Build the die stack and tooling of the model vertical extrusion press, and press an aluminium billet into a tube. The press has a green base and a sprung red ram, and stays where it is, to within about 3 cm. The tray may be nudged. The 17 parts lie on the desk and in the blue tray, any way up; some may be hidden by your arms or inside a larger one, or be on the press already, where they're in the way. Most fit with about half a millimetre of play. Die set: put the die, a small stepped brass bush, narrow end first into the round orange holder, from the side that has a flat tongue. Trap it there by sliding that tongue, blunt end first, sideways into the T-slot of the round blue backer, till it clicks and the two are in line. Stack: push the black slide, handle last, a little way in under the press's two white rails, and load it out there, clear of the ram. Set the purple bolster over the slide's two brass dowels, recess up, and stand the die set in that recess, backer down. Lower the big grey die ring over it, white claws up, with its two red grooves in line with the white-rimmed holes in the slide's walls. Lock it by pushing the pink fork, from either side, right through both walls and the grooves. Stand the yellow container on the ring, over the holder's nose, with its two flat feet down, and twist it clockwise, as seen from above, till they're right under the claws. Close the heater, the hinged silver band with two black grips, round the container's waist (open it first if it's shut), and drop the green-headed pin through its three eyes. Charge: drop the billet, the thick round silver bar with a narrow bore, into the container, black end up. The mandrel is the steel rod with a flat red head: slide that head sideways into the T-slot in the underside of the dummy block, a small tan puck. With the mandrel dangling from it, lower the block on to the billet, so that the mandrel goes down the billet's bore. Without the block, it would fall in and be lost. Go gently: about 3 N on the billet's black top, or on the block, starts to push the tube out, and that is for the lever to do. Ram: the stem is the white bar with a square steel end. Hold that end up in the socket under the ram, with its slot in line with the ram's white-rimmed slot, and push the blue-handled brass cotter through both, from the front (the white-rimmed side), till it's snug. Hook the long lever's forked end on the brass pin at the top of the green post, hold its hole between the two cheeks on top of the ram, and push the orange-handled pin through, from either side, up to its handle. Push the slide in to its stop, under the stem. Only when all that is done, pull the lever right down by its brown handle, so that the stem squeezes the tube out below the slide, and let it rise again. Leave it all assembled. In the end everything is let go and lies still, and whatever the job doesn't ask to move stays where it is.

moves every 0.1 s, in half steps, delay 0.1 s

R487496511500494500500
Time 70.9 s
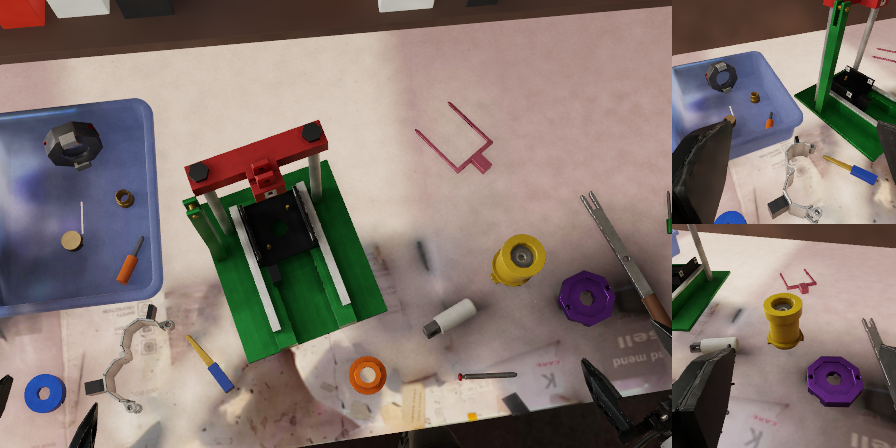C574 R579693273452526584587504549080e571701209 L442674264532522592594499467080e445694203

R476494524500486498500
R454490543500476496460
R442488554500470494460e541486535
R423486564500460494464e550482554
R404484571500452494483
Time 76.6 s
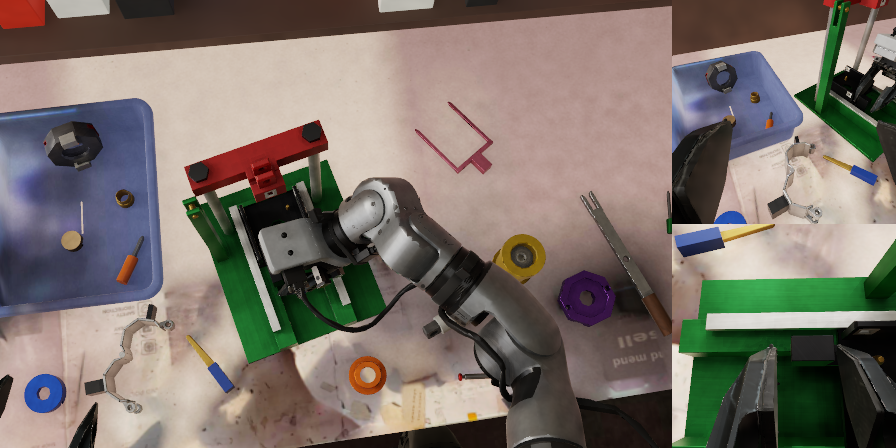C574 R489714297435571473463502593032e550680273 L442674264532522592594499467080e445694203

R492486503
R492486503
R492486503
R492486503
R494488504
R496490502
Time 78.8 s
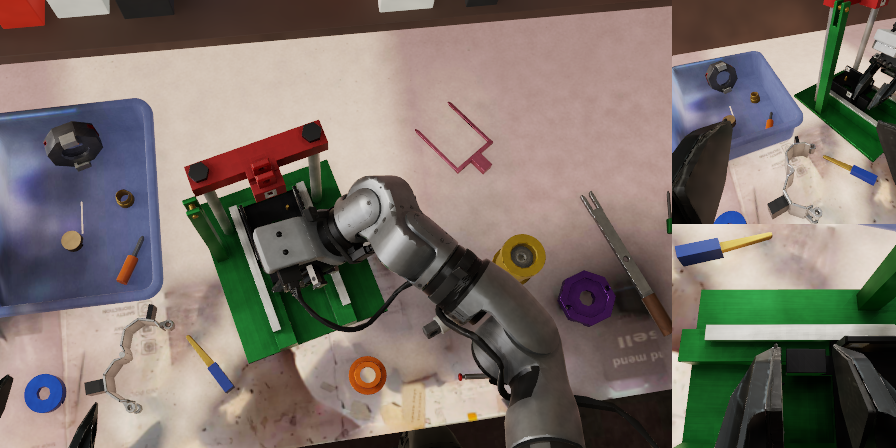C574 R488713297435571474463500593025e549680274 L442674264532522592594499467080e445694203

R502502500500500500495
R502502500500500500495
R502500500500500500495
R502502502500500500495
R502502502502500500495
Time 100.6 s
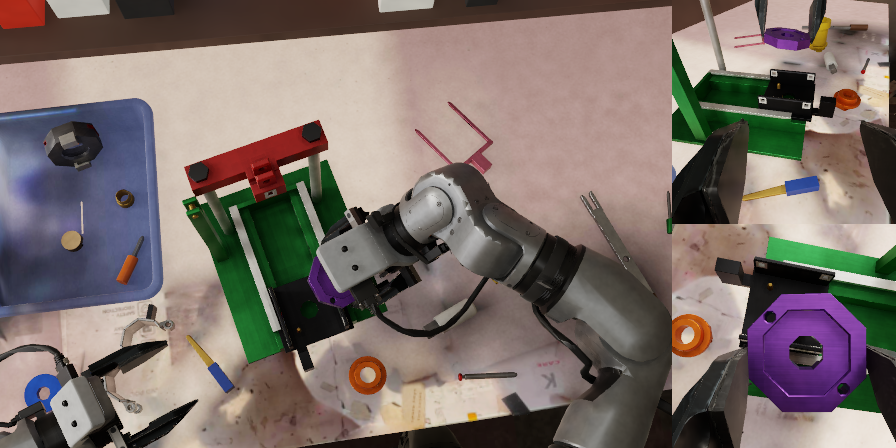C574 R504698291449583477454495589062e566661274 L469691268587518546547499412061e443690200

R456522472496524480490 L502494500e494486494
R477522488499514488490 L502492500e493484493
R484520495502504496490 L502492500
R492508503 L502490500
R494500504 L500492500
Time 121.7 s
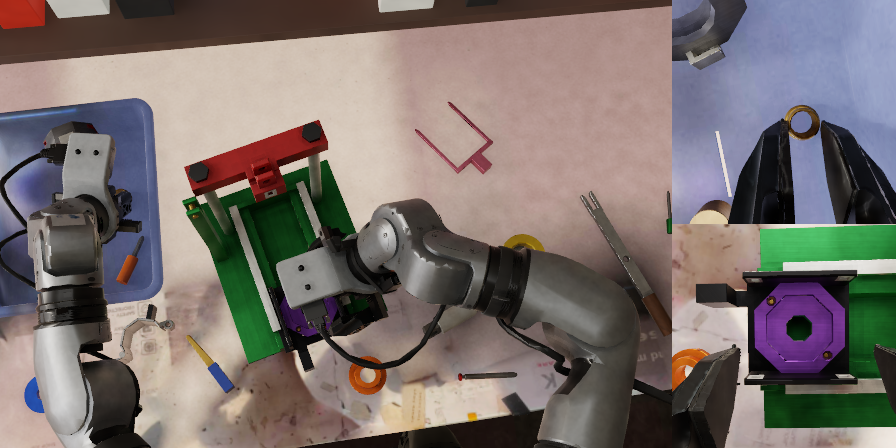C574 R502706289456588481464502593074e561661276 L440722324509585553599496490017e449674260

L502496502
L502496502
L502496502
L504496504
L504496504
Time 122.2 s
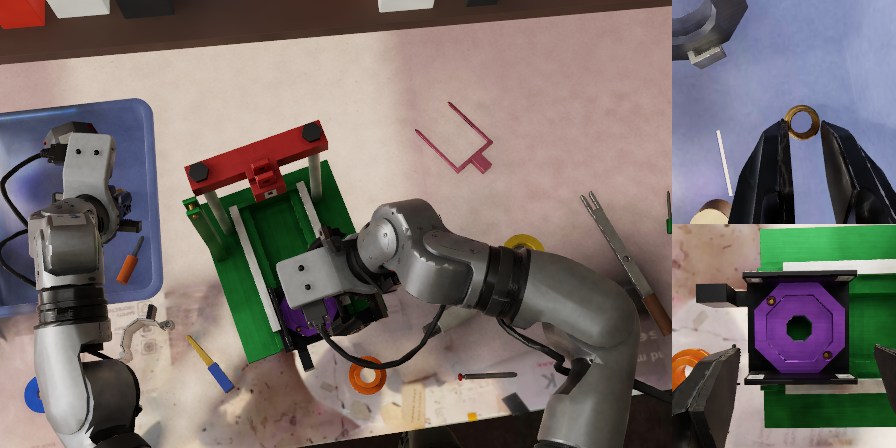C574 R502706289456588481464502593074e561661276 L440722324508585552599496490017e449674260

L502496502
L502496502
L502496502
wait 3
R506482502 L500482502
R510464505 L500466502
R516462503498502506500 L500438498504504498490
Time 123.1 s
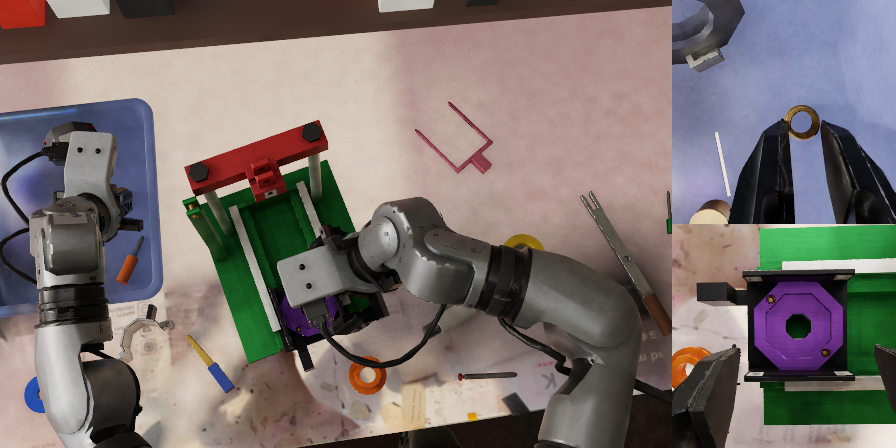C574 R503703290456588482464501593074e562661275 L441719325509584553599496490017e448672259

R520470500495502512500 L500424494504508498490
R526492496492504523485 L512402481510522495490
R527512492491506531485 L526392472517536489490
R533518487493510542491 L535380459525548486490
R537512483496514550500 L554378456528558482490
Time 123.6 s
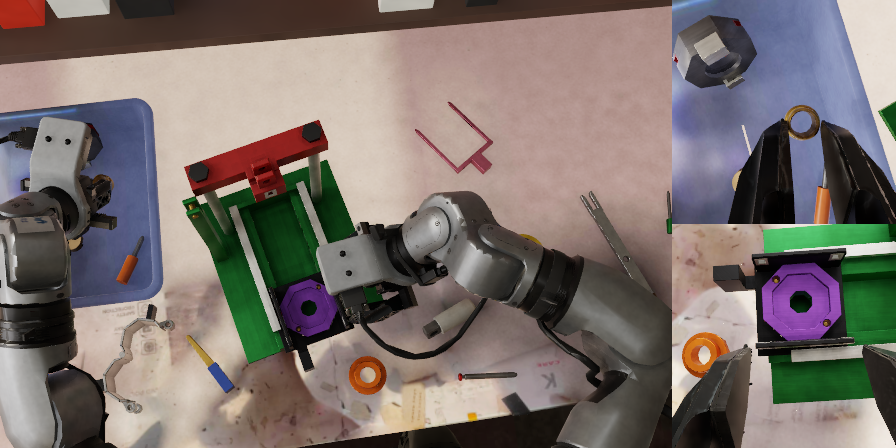C574 R511703290441579481471502596060e573663268 L441698321521578559596494474017e442665254

R546494478499522558500 L560378455532562480490
R546480472501526564500 L562382453534562479490
R547460470505532567500e573510389 L564388451540560479490
R547448470509536565500e557496392 L566390449544558477490
R544434473511540557500 L572398448546554474490
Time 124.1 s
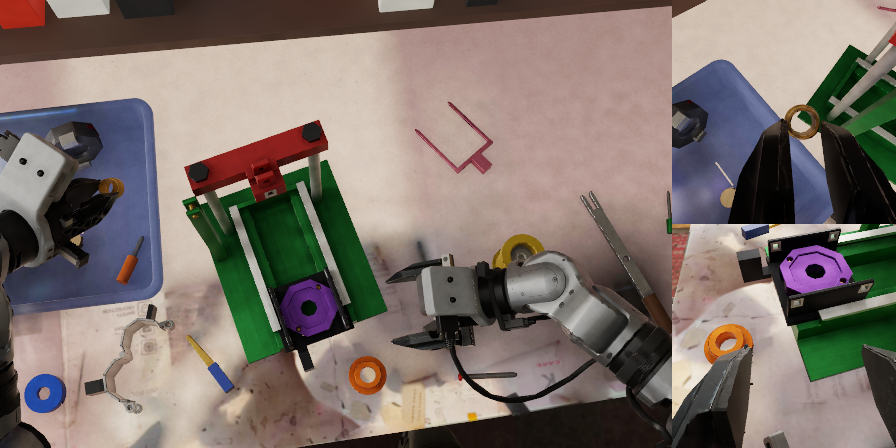C574 R524706284414551495493498600060e589668251 L452675311553560560578493438017e436660242

R542428479512542551500 L576402448550552472490
R531434482507540541500 L583410446553548468490
R525442486499538532500 L585410445557546466490
R517456491496530522500 L587414443557546464490
R511468493495524516500 L587414441559546463490
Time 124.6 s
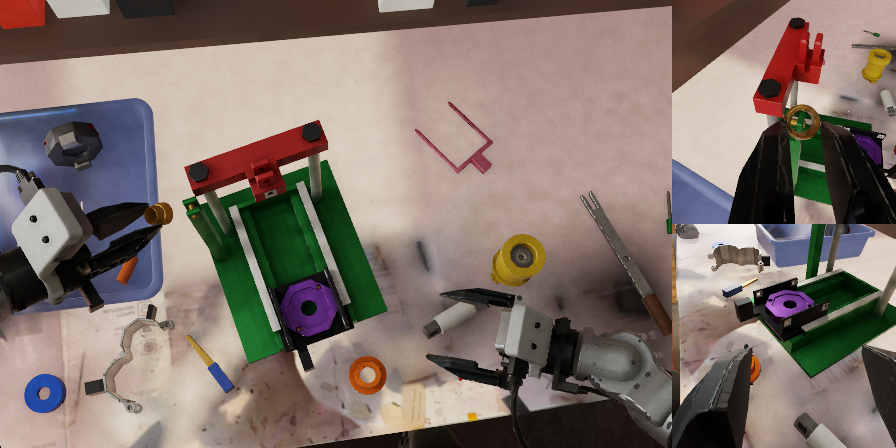C574 R534695279407525526526496597060e595658236 L471661299584526547548503412017e433665233

R502482494489514515500 L585428441557544460490
R499494492482506519500 L583444440554540458490e509586515
R493500489474502526500 L579466442548538458490e518596522
R491504487469500532500 L577486446543536461490
R487504485461498539500 L572524454534538471490
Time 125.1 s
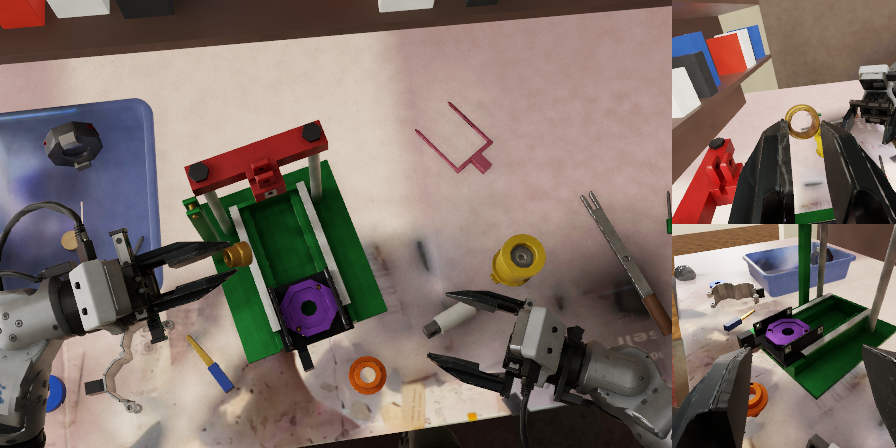C574 R533691278405512528529509595060e595657235 L490651286597484519523526406017e436681234

R485502485454498544500 L573552460526542474490
R477494482450500548486 L569580467519544483490
R474486480448502552486 L565592471515544487490
R468478473447502556492 L552588482511538493490
R470476474449502556500 L543580483506532496490
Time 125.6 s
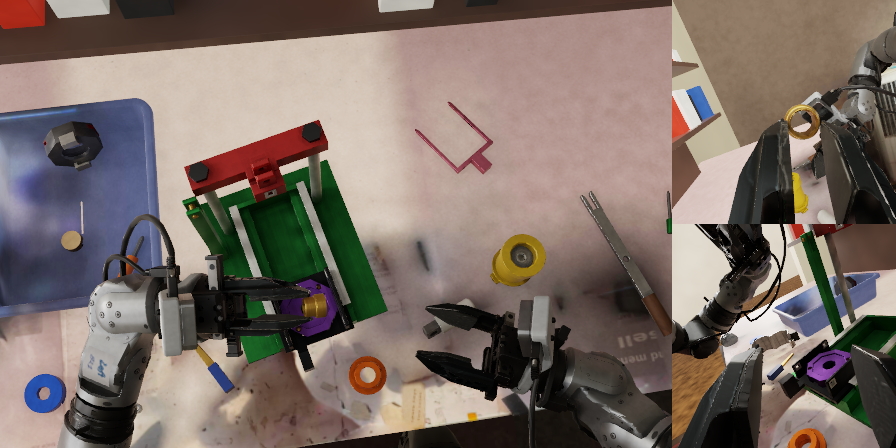C574 R528687275406484529519545587047e595669233 L505665277593468484498538408017e447697240

R474482474452502554500 L531560488504524498490
R480488474454502554500e489562465 L523546492502518498490
R484494477458500549500e485560463 L510524495502510498490
R484492479465498541500 L504512496
R475486488476496530500 L500504498
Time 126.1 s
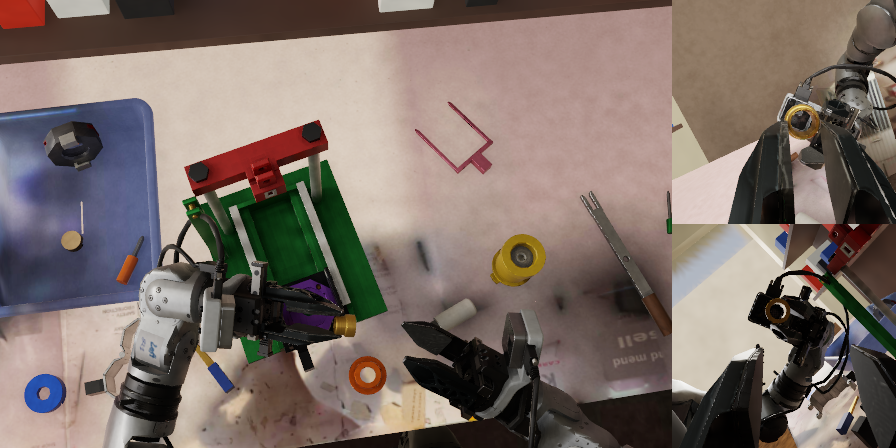C574 R523684272417460539499571571047e593680230 L509673275591468472487541410017e453701242

R468484493478496524500
R464486499483496515500 Le488490501
R466488501487496507500 Le486488501
R476494498490496503500
R487500493492496503500
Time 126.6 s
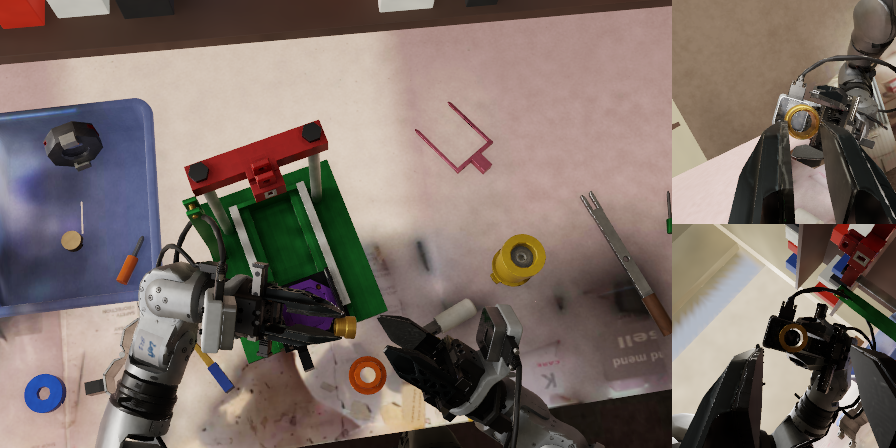C574 R517680274421454541491574566047e590687230 L509674275591469472486541410017e452700242

R493504489492498503500e497508488
R495504488494498504500
R497504490494498502500
R495504488494496502500
R495504488494496502500
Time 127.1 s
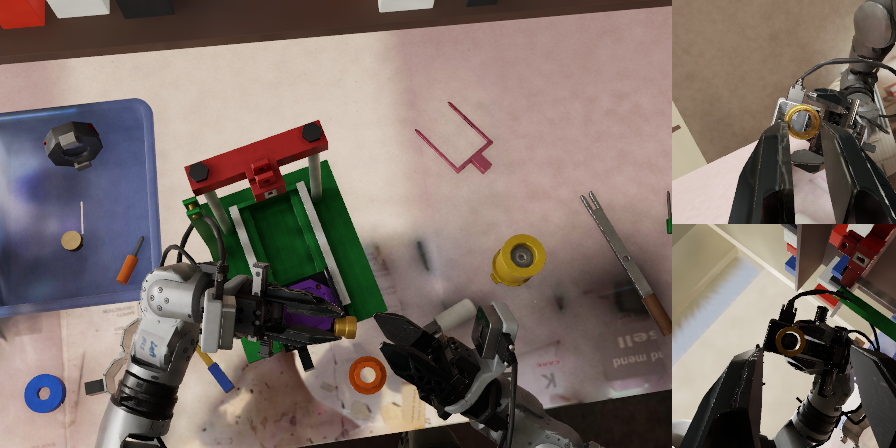C574 R517680274422454542491575565047e589688230 L509674275590467472487541410017e452700242

R495504488494496502500
R497504488494498502500
R497504488494498502500
R497502490
R495502488
R497502488
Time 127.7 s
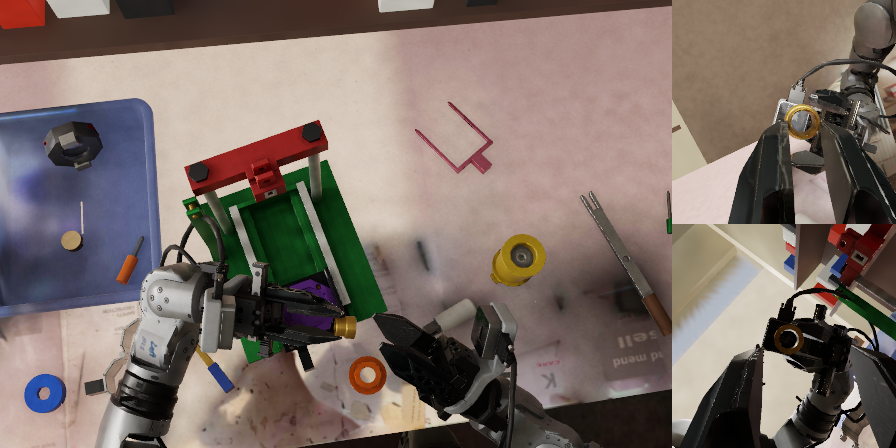C574 R517681274422455542491576565047e589688230 L509674275590467472487541410017e452700242

R497500488
R497500488
R497500488
R497502488
R497502488
R497502490
R497502492
R497504492
R497504492
R497504492
R497504492
R497504492
R491500493
R486496497
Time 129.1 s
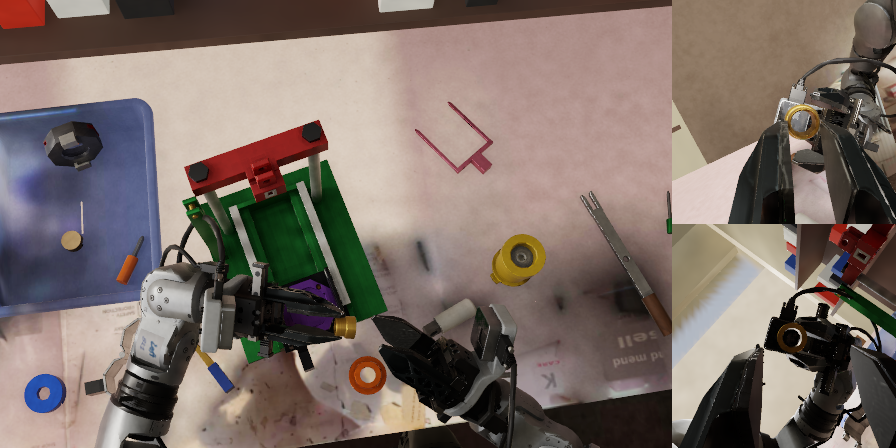C574 R516681274422455543491576564047e589688230 L509674275590467472487541410017e452700242

R484494497498496500500
R484494495
R483496493
R485494493
R487496493
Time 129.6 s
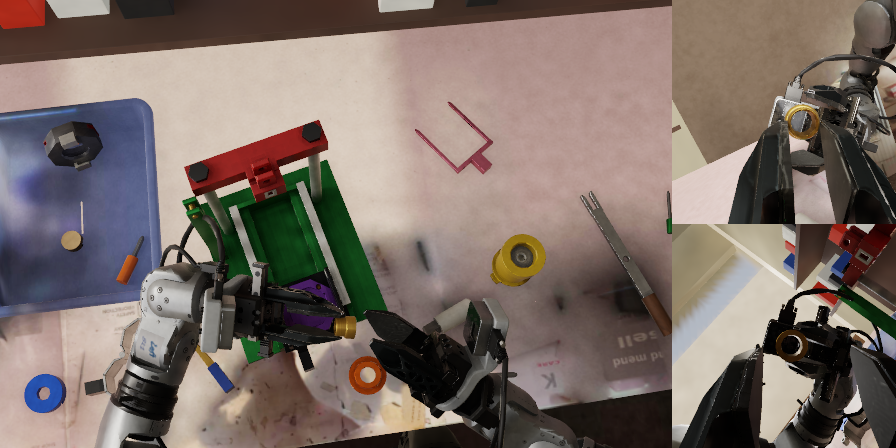C574 R514679275421455542491576564047e588689232 L509674275590467472487541410017e452700242

R489496493
R487496493
R485496493
R487496491
R489496491
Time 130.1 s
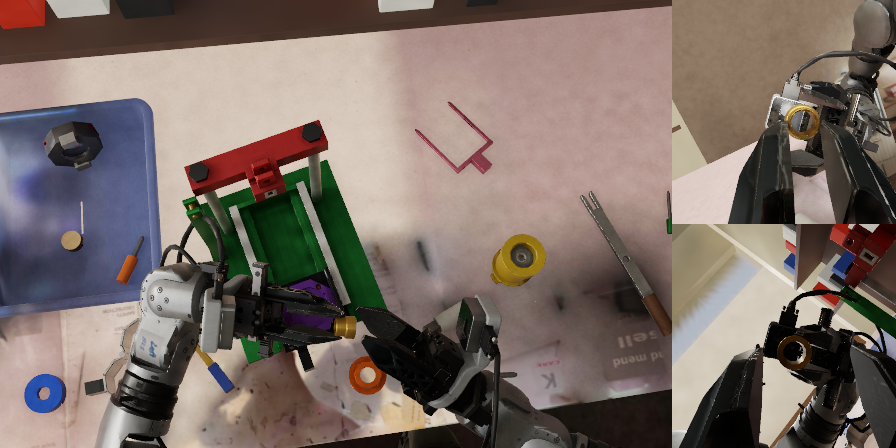C574 R512678276421455542491576564047e587690233 L509674275590467472487541410017e452700242

R489496491
R487496493
R487496493498496500500
R487496493
R487496493e493512493
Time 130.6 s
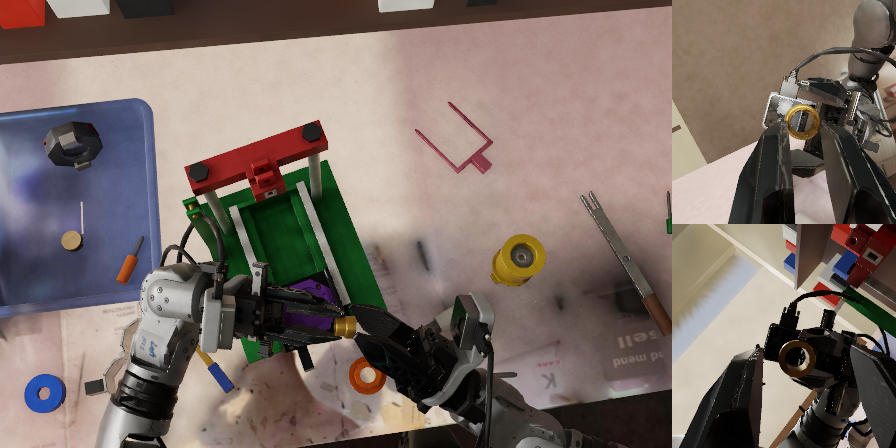C574 R511677276421456542492576564047e586691234 L509674275590467472487541410017e452700242

R489496491e491514493
R493496491
R495500492
R495500492
R497500492
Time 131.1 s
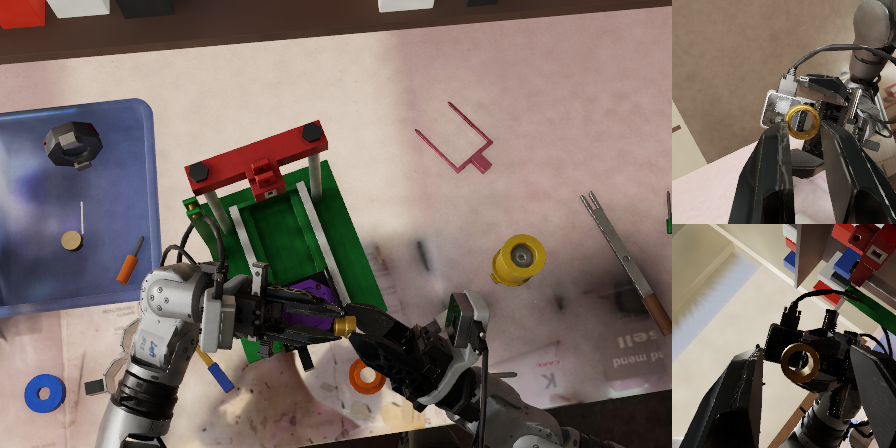C574 R509676276421456542491576564047e585693234 L509674275590467472487541410017e452700242

R497500492
R497500492
R497500492
R497500492
R497500492
R497500492
R496502494
R498502496
hold
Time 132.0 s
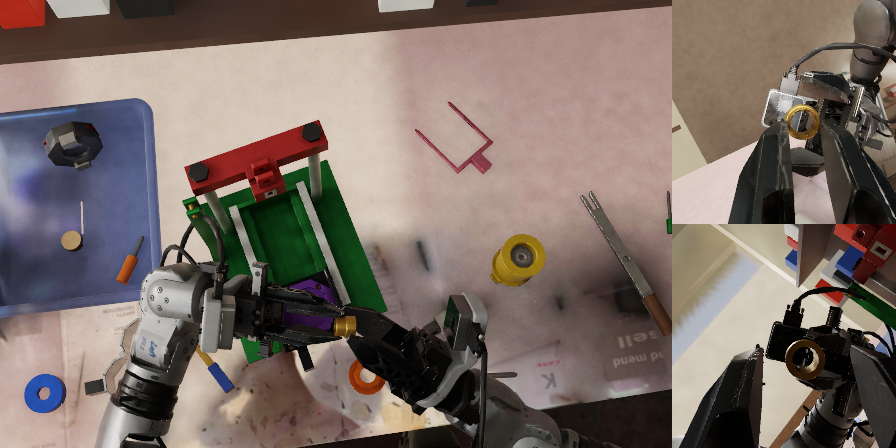C574 R509676275420456541490576564047e585693233 L509674275590467472487541410017e452700242

hold
R498502498498498500460
R498502498498498500460
R500500498500498500466
R500500500498500500480
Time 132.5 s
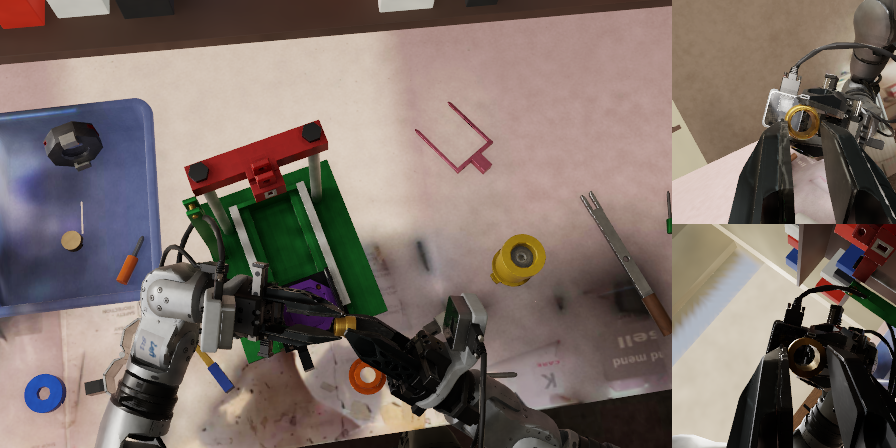C574 R509676275420456541490576564021e585693233 L509674275590467472487541410017e452700242

R500502500498500500480
R500502500498500500480
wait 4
L500500500500500500514
L500498500500500500514
L500500500500500500512
hold
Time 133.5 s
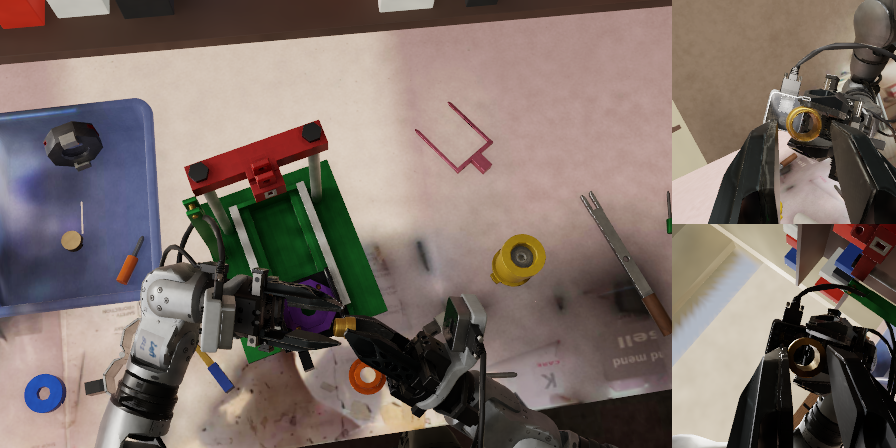C574 R509677275420456541490577563021e585693233 L509674275590467472487541410029e452700242

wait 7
L496498502
L490498503
L475498506
L465496511
L455496514
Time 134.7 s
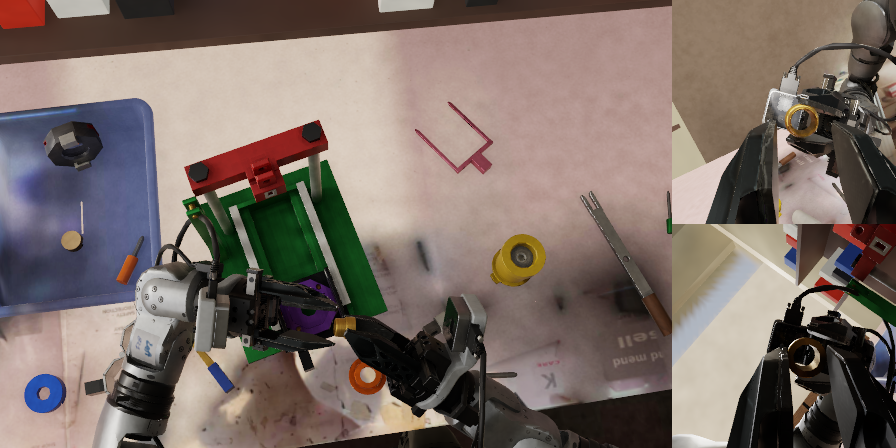C574 R509677275420456541490577563021e585693233 L506674276590467472486541410029e451699242

L447494516
R498504498506494496490 L447486516e476472504
R494512496511490491490 L449480514e473470506
R493524493519484483490 L453476506496492506531
R491534491522482480490 L456476500487488509531
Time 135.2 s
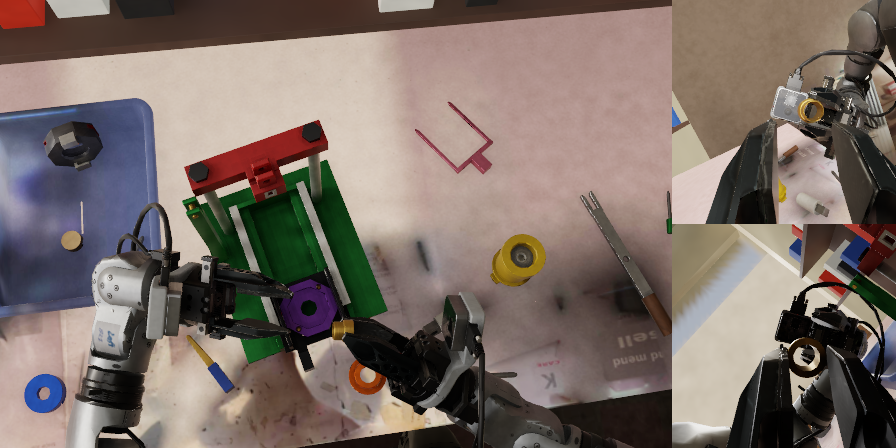C574 R508678274416457534490573567021e586691236 L495672278591469473487540409042e445693241

R487542489530476474490 L459476491481480517518
R483550487534470471490 L463474483478476520500
R479558484537466465490 L464478479476468526500
R477562484537464461490 L464478479476462530500
R475562486539464459490 L461484481476458530500
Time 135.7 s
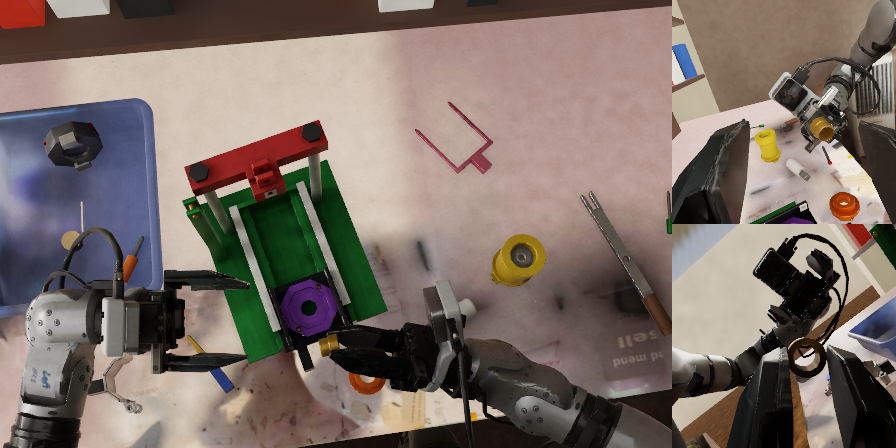C574 R505686272404471503486556582021e585688244 L486671276599485499502519402060e436682227

R473562488540464457490 L461484483479456532500
R473560490538464457490 L459486485483456535500
R471556490538464457490e468492554 L455486484489456539500
R473552490538464457490e464490553 L451490484491460541500
R473548492540466457490 L447504482487462541500
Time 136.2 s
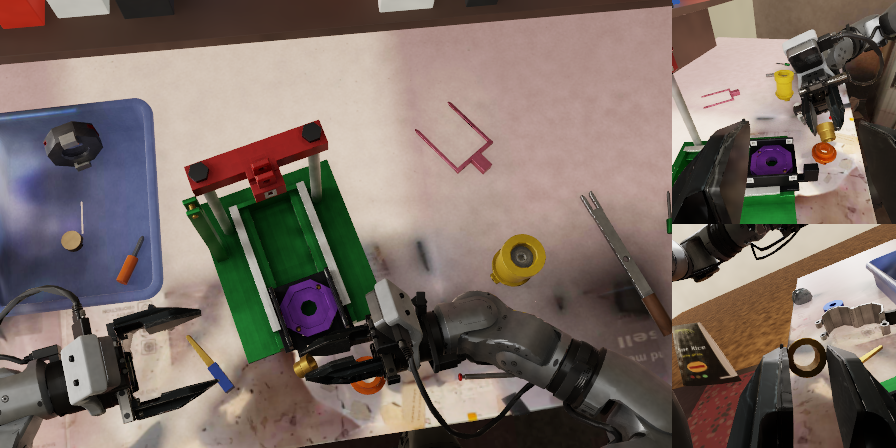C574 R498696268405506469473535590021e579684257 L477673271594513530530502405060e433670209

R474544498542466457490 L449508482483468537500
R472544494540466457490 L451510482483472531500
R472540496540468457490 L461506485486480523500
R472538496540470457490 L467504489489484517500
R472536496541470459490 L478502494493490511500
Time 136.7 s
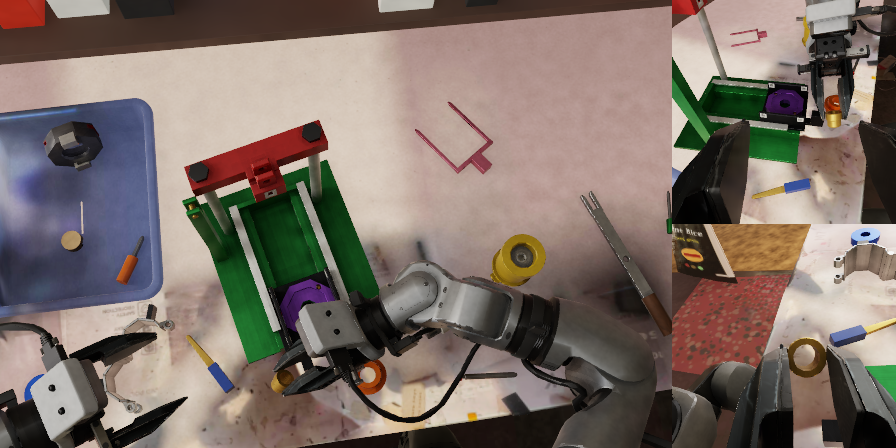C574 R491703265425545453455517588021e567677269 L469675268583536542546499411060e435669201

R470534494541470459490 L486500499498494506500
R470528494543472461490 L490500501
R470524496543474463490 L490502501
R472524498541480469490 L490502503
R474522500536484473490 L492500503
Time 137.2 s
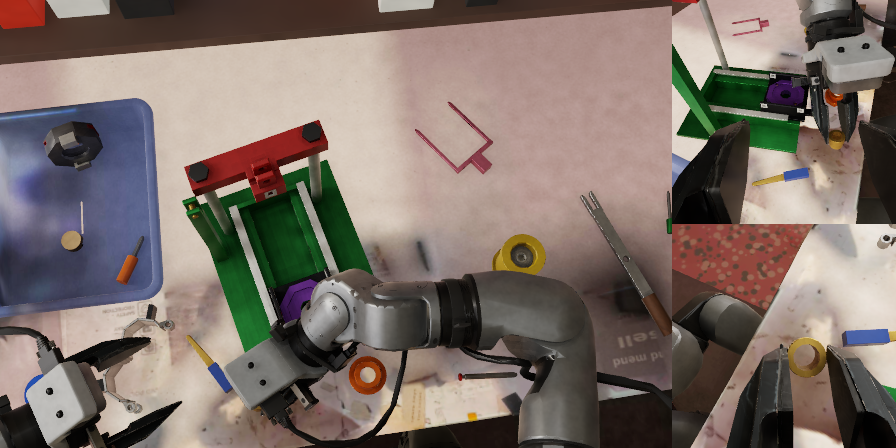C574 R484707260454577455436506576021e550669277 L469676267582538543546500411060e435668201

R480530504528490480490 L492500503
R481538509523494488490 L492500501
R487538513514500495490e478520494 L492500501
R489532517510502499490 L492502501
R491518517504504502490 L492500503
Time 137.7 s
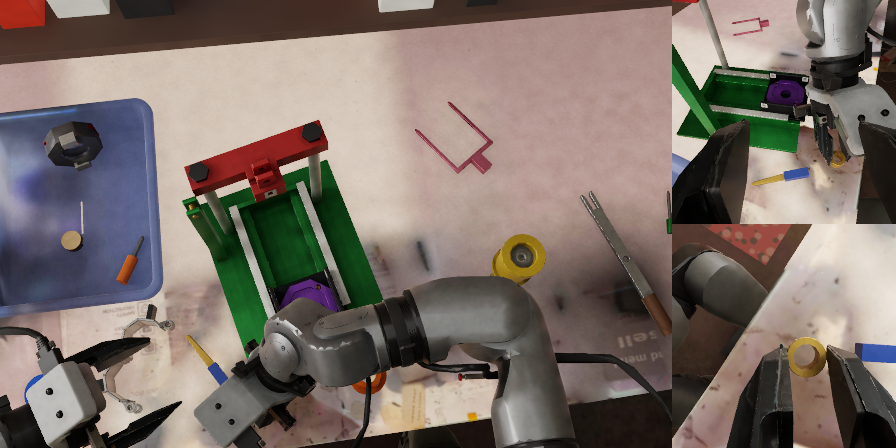C574 R482715259466587463431504572021e540667277 L469676267582538542546500411060e435668201

R491504515 L492500503
R491496509 L492500503
R491494511 L492502503
R491494511 L490502503
R491494511 L492500503
R491494511 L492500503
R491494511 L492500501
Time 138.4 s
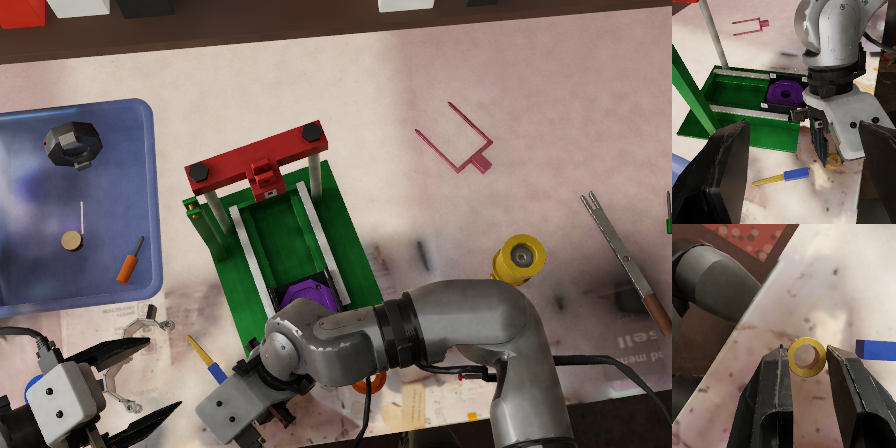C574 R482717259466587463431503572021e540669276 L469676267582538542546500411060e435668201

R491494509 L492500501
R494494506 L492500503
R496496502 L492500503
R496496502 L490500503
R496496502 L492500503
R496498502 L492500503
R496498502 L492500503
R498498502 L492502503
R498498500 L492502503
L492502501
L490500501
L490500503
L492500503
R498502500 L492500503
R498506500 L492502503
R500508500 L492502503
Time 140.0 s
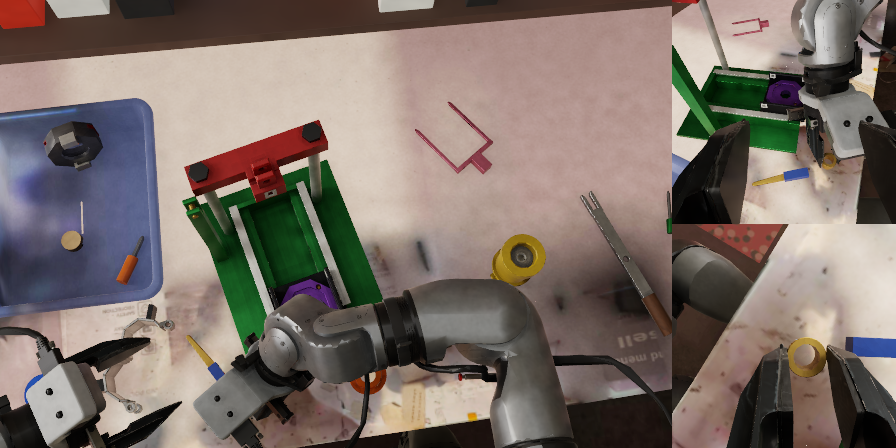C574 R481716260465587464432502573021e540669276 L469675267582538542546500411060e435668201

R500510500 L492502503
R502512500498502498490 L492500501
R502514500 L492500501
R502512500 L492500503
R500512500 L490500503
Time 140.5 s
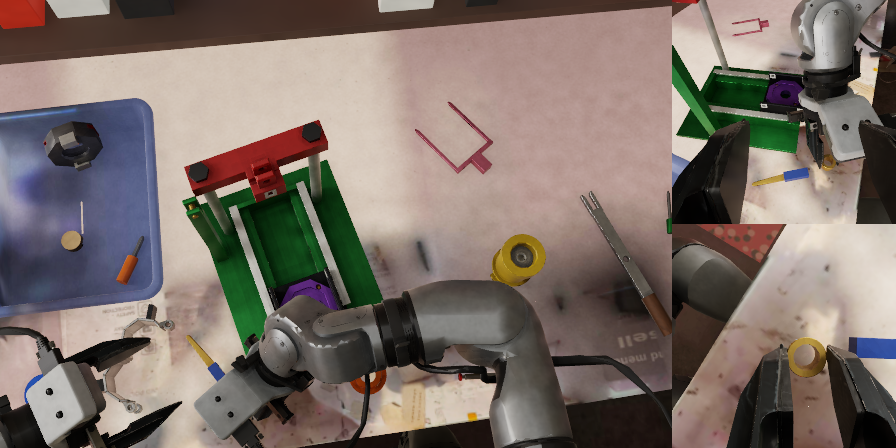C574 R481718260465587464432503573021e540670276 L469675267582538542546500411060e435668201

R500512500498500500490 L490500503
R500512500 L492502503
R502510500 L492502501
R502506500 L492500503
R502506498 L492500503
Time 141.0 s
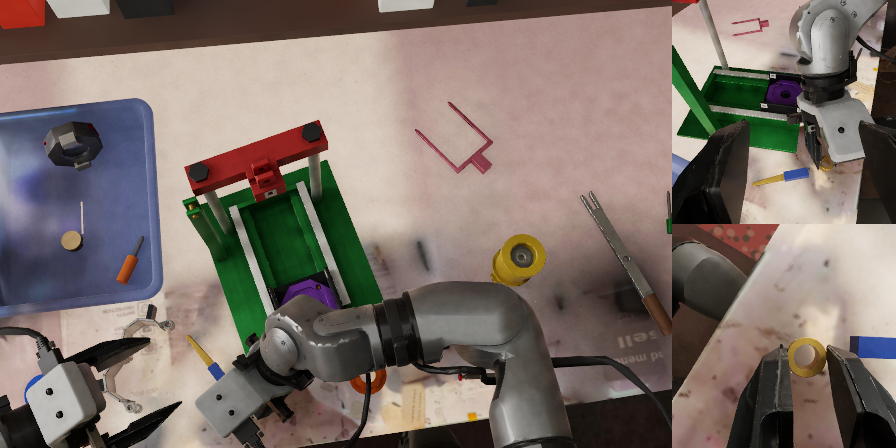C574 R481719261465586464432503573021e540671276 L469676267582538542546500411060e435668201

R500504498 L492500503
L492502503
L492502503
L492500503
L492500501
L492500501
L492502503
L492500503
L492500503
L492500503
L490502503
R502502500498500498514 L492500503
R502502500498500498514 L492500503
R502500500500500500512 L492500503
R500498500 L492502501
L492502501
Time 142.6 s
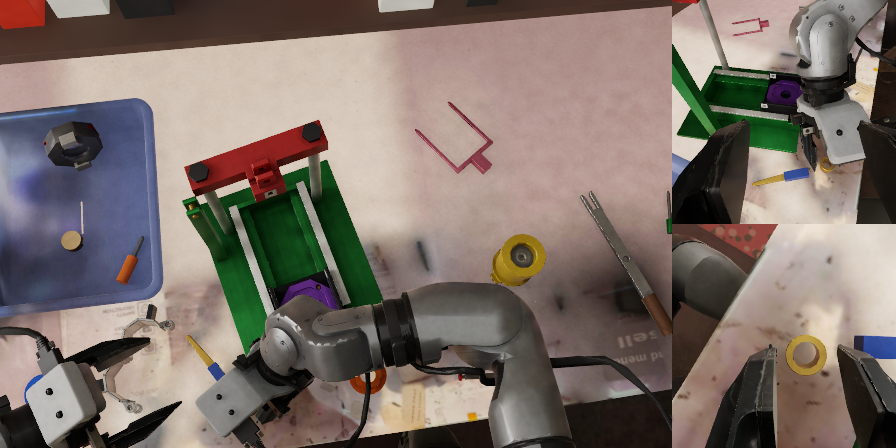C574 R481720260466586463432504573033e540671276 L469675267582538542546500411060e435668201

L492502503
R500496502 L492500503
L492500503
L492500503
L490502503
L490502503
L492502501
L492500501
L492500501
L492500503
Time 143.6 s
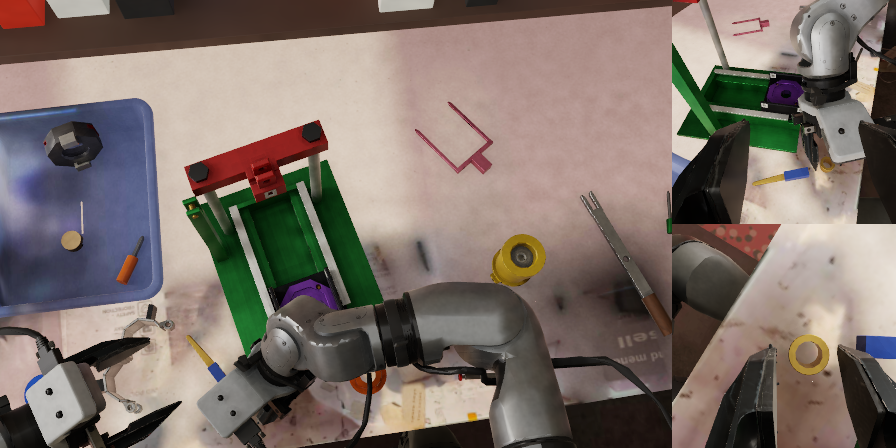C574 R481720260465586463432504573033e540671276 L468676267582538542546499411060e435668201

L492500503
L492500503
L492500503
L492500503
L490500503
L492500501
L494500502
L496502502
L496502502
L496502502
L496500502
L496502500
L496502502
L496502502
L496500502
L496500500
R500496502 L496502500
R502490502 L496502502
R506480506 L496500502
R510474505 L496500502
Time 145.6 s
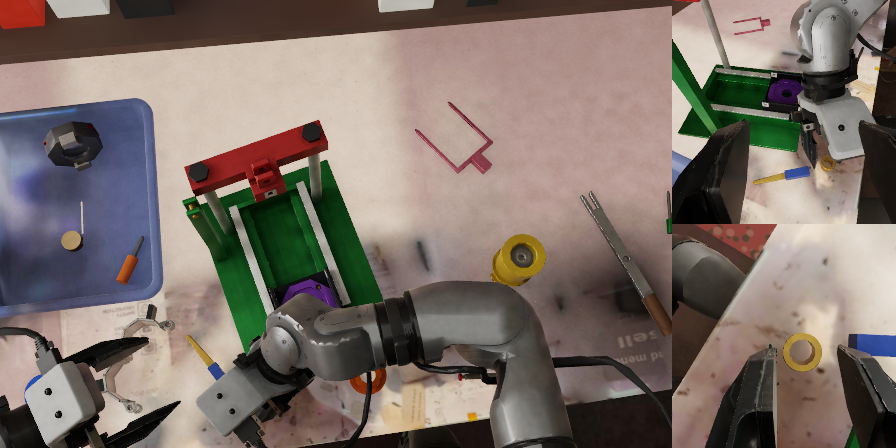C574 R481718261464586464432502573033e541669276 L468676267582538543547500411060e435668201

R513466509 L496500502
R513460507 L496500502
R513456507 L496500502
R512454505 L496500502
R515452507494502502525 L496502500
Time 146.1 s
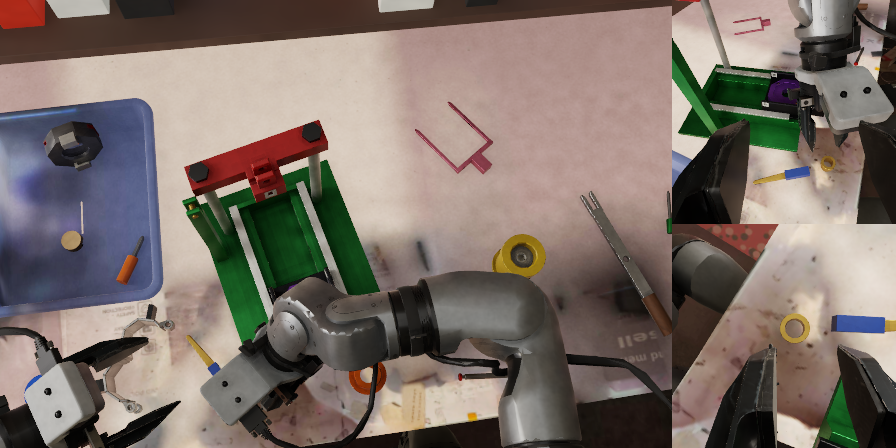C574 R484710264464587465432501573033e545665277 L468675267582538543547500412060e435668201

R519450512490502503525
R525460516485502511514
R527472518480500519500
R546484524478502524500
R562488531480500526500
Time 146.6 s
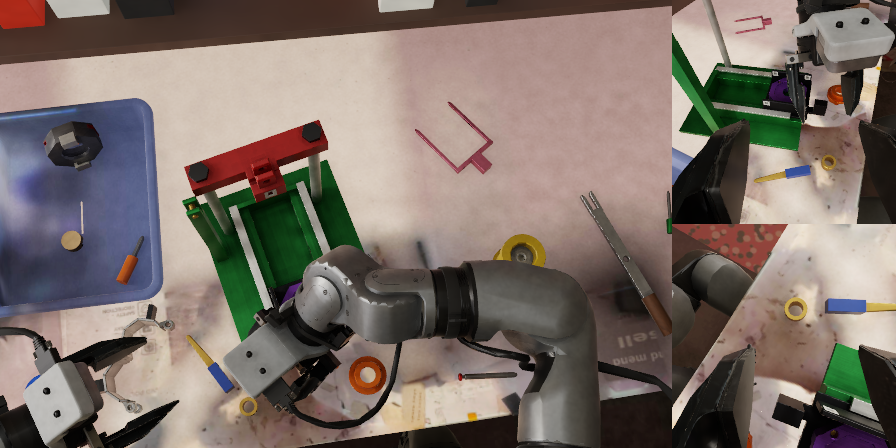C574 R490703268456579456433504574057e555664276 L468676267581538543547499412060e435668201

R586496533486498523500
R596502526492494519500e592532459
R601510518499494512500e580524456
R593512511502492506500
R576514502504492502500
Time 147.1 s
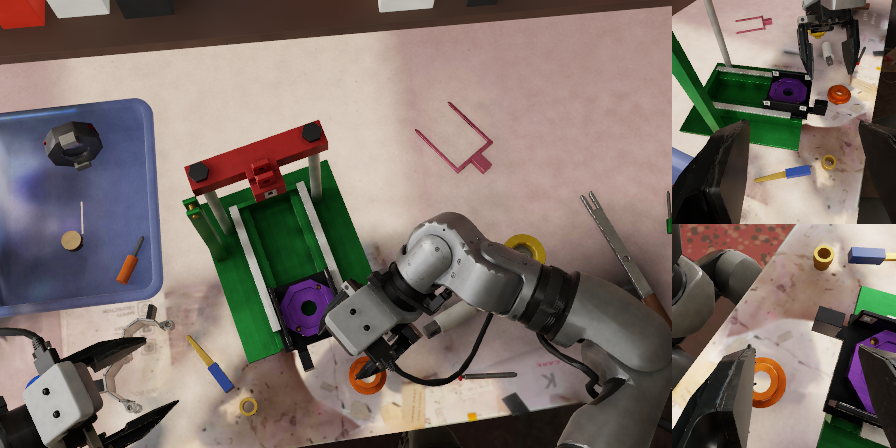C574 R512704275448570452433501574057e573669269 L468676267581538544547499412060e435668201

R560518497502492500500
R535528491
R517538489
R501542488
R495540488
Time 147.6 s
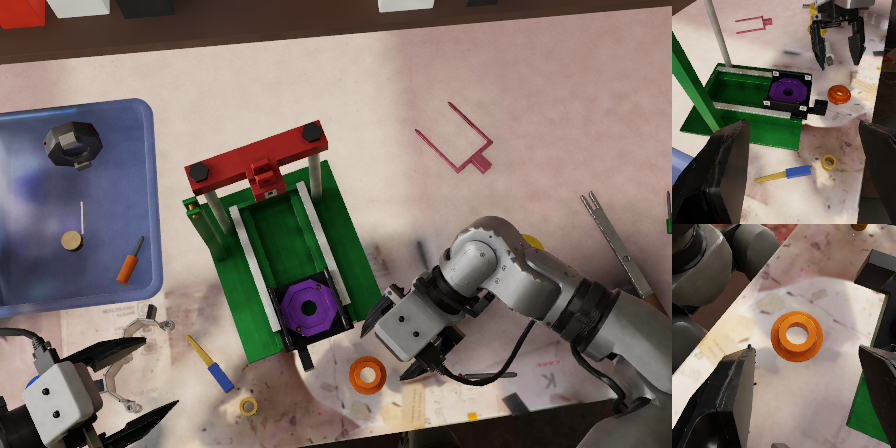C574 R519710273450571451430500571057e579670265 L468676267581538544547500412060e435668201

R495526492
R500516494
R500508496
R502506496
R502506496
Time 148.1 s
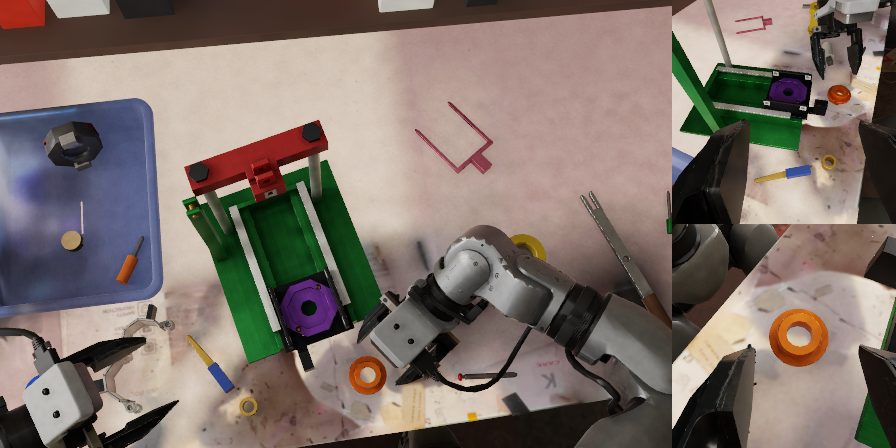C574 R518713273450571451430499571057e578672265 L468676267581538544547500412060e435668201

R502506496
R502506494
R502506494
R500504496
hold
hold
R500502496
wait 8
R496504498
R494510496
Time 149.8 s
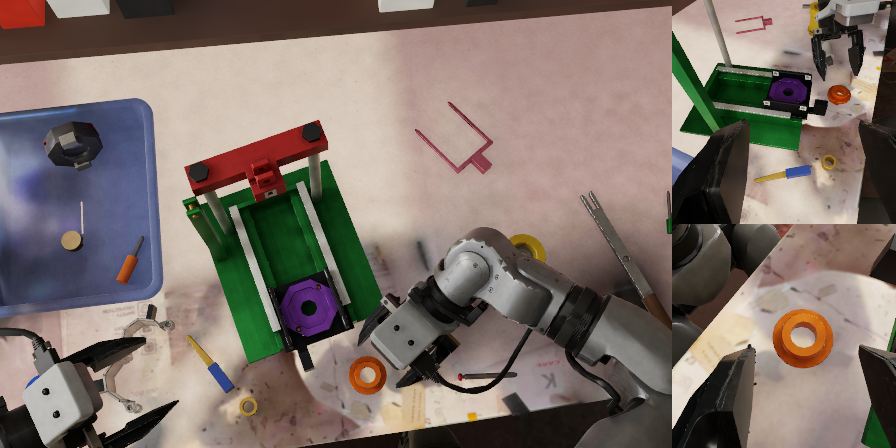C574 R519713272450571450430501571057e578673265 L468676267581538544547500412060e435668201

R494512496
R496512496
R496512498
R494512496
R494512496
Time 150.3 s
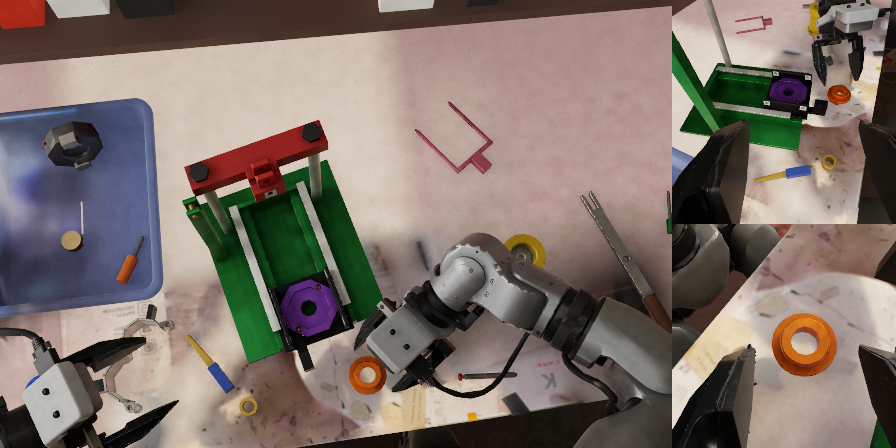C574 R517715271449570450430501572057e578674265 L468676267581538544547500412060e435668201

R496512496
R498508498
R498508498
R496510498
R494512496
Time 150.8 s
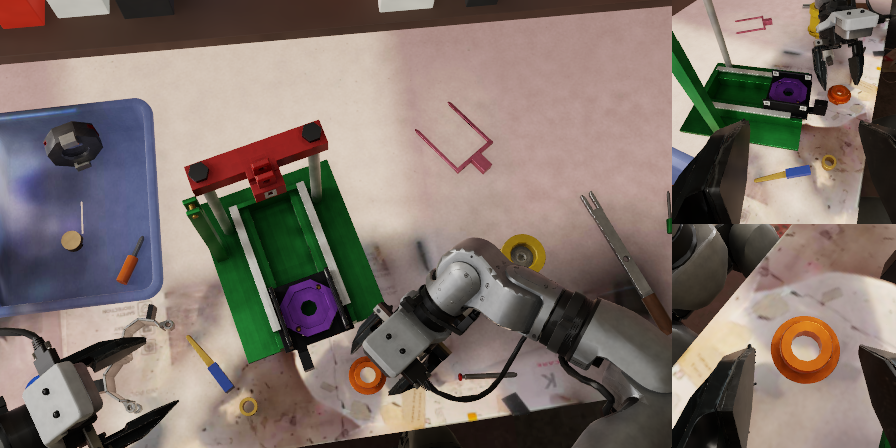C574 R517717270450570450430501572057e577675265 L468676267581538544547500412060e435668201

R496508498
R498508498
R498510498
R496508498
R498508498
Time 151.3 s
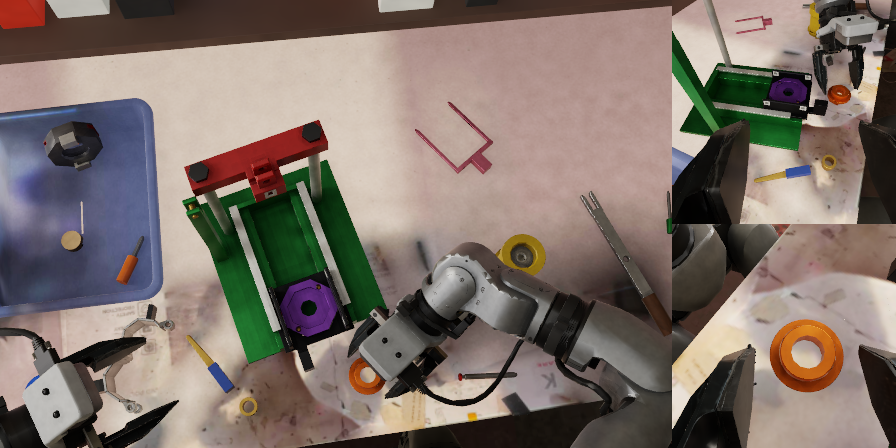C574 R516719269450570450430501572057e577676265 L468676267581538544547500412060e435668201

R498508498
R498506500
hold
hold
hold
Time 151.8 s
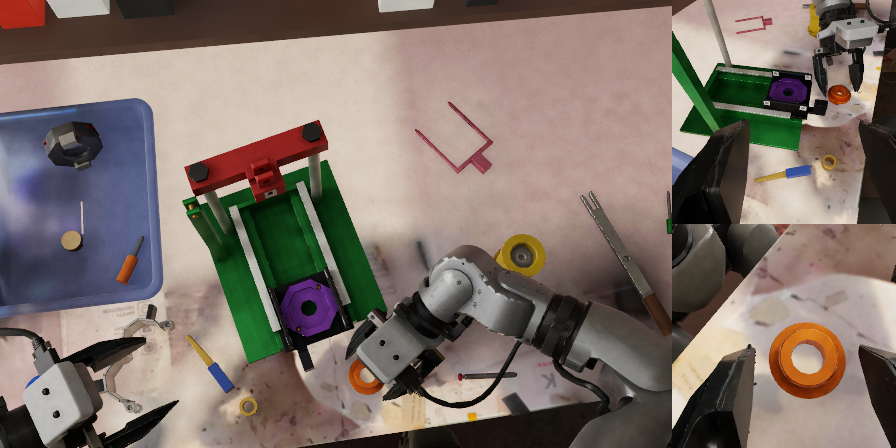C574 R515719269450570450430501571057e576676265 L468676267581538544547500412060e435668201

hold
R502502502500500498460
R502502500500500498460
R500500500500500498460
R500500500500500500460
R500500500500500500460
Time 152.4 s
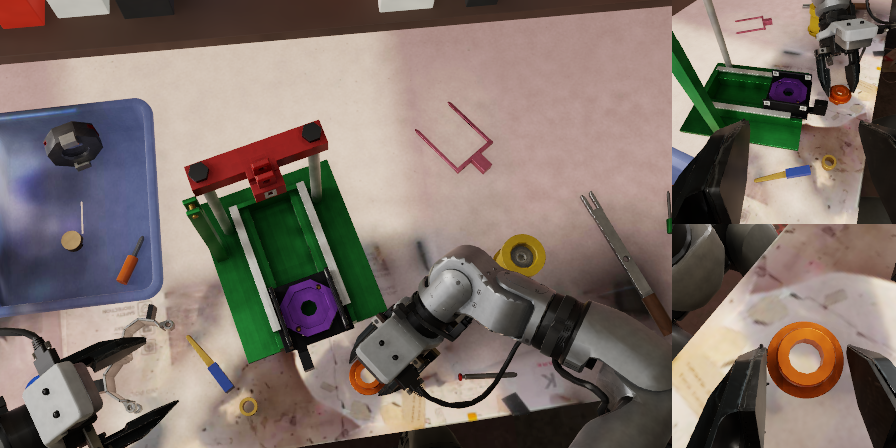C574 R515719269450571450430501572043e576676265 L468676267581538544547500412060e435668201

R500500500500500500460
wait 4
R502500500500500500516
R500500500500500500516
R500500500500500500514
hold
